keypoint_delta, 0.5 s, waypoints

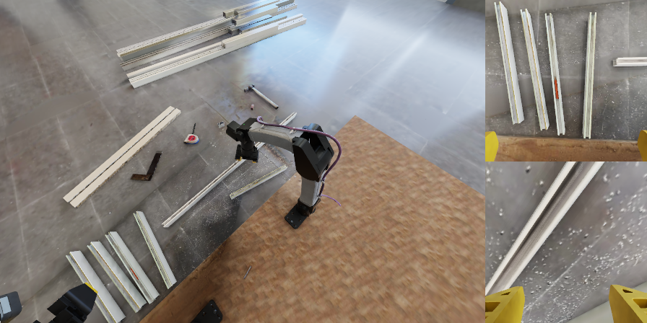R 23 652 332, 1 100 -1, 99 -2 -15, 57. L -384 403 -156, -33 88 35, 72 0 69, 93. Camera 729, 0 90 44, 100 0 0

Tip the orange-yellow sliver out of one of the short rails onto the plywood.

R524493463511498442489500562 L500500500
